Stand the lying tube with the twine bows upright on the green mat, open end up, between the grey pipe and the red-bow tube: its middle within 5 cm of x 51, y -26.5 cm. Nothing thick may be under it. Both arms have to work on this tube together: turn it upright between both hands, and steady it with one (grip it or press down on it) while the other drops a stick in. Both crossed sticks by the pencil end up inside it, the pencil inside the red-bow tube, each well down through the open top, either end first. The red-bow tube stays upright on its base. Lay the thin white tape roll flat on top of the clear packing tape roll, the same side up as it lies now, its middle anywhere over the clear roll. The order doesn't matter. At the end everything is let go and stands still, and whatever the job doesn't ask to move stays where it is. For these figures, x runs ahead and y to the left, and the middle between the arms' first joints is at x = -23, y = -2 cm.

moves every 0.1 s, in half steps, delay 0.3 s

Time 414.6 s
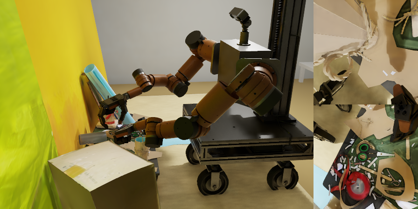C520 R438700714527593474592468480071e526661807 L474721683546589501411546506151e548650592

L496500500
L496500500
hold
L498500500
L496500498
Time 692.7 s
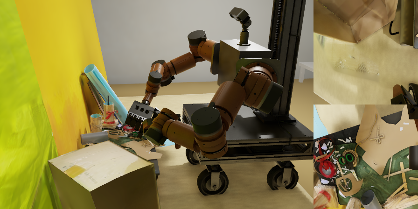C520 R479701677488599511573501568000e506632798 L516688616533589469427544552151e551631512

R439446548507486531500
R456464534504490521500
R474482519503494510500
R478488516503496510500
R478488516503498510500
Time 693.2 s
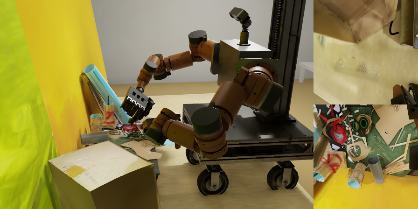C520 R465686689460591511558516580000e502625811 L516688616533589469427544552151e551631512

R480488516503496508500
R480488516503496508500e503510512
R483490512503498508500e505512511
R483490512503498510500
R480490516503498508500
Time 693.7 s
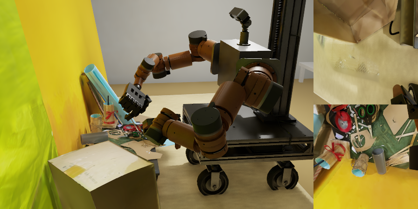C520 R459682694452587512553519582000e501624814 L516688616533589469427544552151e551631512

R480490516503496508500
R478490516503496510500
R478492516503498508500
R478492516503498508500
R482490514503498508500e508522505
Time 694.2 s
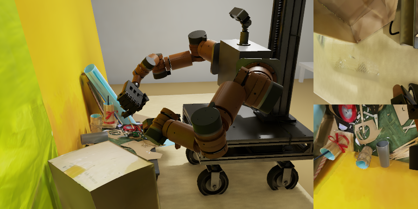C520 R454680698444582513549521585000e502625817 L516688616533589469427544552151e551631512

R482492514503498508500e510526505
R481492512503498508500
R480492514503498508500
R478490516503496510500
R478490516505498509500e506518503
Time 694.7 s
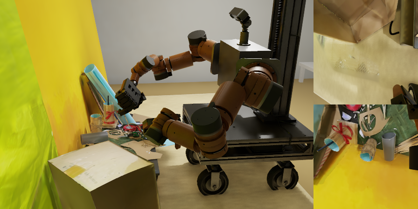C520 R449677702437576514545522586000e503628818 L516688616533589469427544552151e551631512

R480490516503498508500e508520501
R483492512501496508500
R482492514503498506500
R480490514505498509500
R480490516505498511500e504512500
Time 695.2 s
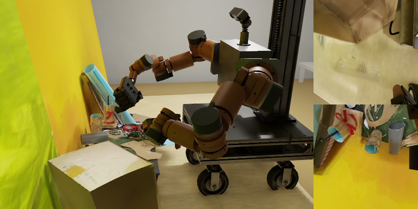C520 R443675706430570514541523588000e504630819 L516688616533589469427544552151e551631512

R480490516503498508500e506518501
R480490514503498508500
R480490516503500508500
R484492514503498508500
R485492512505498509500e504510498
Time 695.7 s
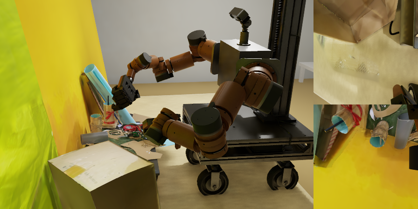C520 R438672710424563515537523590000e504632820 L516688616533589469427544552151e551631512

R480490514505500509500e504512496
R480488514505500511500
R482488516505500511500
R482488516505500509500
R480488516507498509500
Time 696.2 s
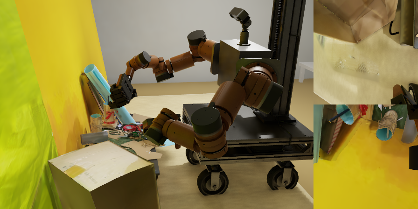C520 R433669714418555517534522591000e504632820 L516688616533589469427544552151e551631512

R487492509503498506500e505514494
R489492509503502506500e507518495
R487490513505502509500
R482488516507500511500
R482486516507500511500
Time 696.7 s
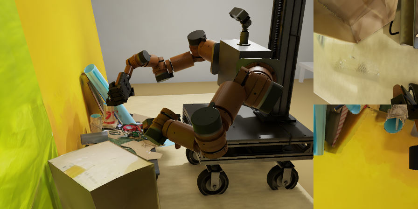C520 R428666718414548519532520593000e504632821 L516688616533589469427544552151e551631512

R482486516507500511500
R484490514505502509500e504512496
R475478524510504517500e504510498
R464466534517504526500
R469474531516504522500
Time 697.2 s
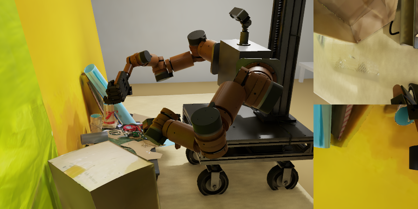C520 R424663722410538523531517594000e504631822 L516688616533589469427544552151e551631512

R478486520511502513500
R482488516509502511500
R484488516507504511500e505514492
R487490513505502509500e507518491
R491496507504500504500
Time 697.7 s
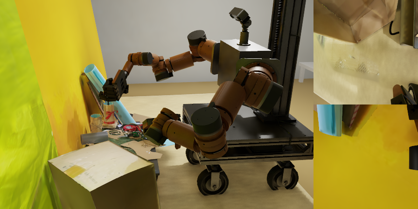C520 R417657729406519529531511594000e504631823 L516688616533589469427544552151e551631512

R491504505504500504500
R492512503
R494516501
R494514501502502502500e507520489
R494512503e509522487
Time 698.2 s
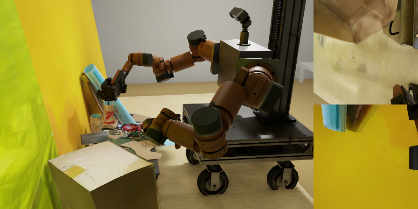C520 R413656731406512531532509594000e505633822 L516688616533589469427544552151e551631512

R498512500
R498510502
R496508500
R498508500
R498508500
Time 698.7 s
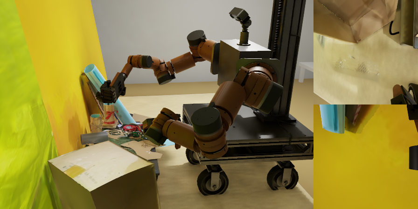C520 R412660732406510531532509594000e506636820 L516688616533589469427544552151e551631512

R498508500
R500506500e507514491
R500506500e507516489
R500506498
R498506500
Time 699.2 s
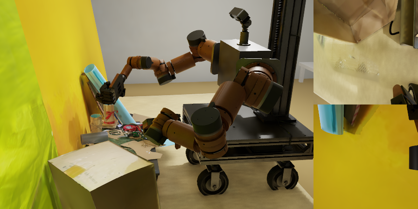C520 R411661732406510532532509594000e507637819 L516688616533589469427544552151e551631512

R498506500
R500504500
R500504500
R498506500
R498506500
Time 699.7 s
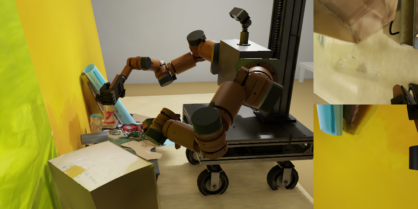C520 R411663732406510532532509594000e508639818 L516688616533589469427544552151e551631512

R500504500e507512491
R500504500e507514491
R500506498
R498504500
hold
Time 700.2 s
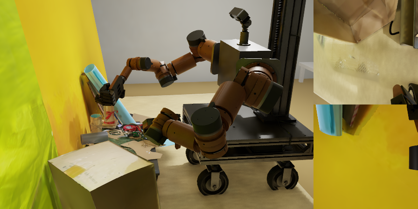C520 R411664732406510532532509594000e508640817 L516688616533589469427544552151e551631512

hold
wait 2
R498508498502500502500
R494516495
R492522495
R492524495
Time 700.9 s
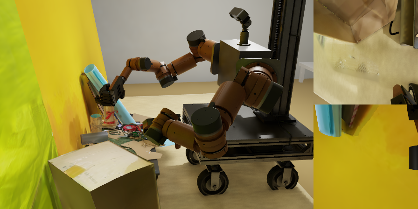C520 R410665732406510532532509594000e508641816 L516688616533589469427544552151e551631512

R494518497
R496520498
R496522498
R496520500
R498518500
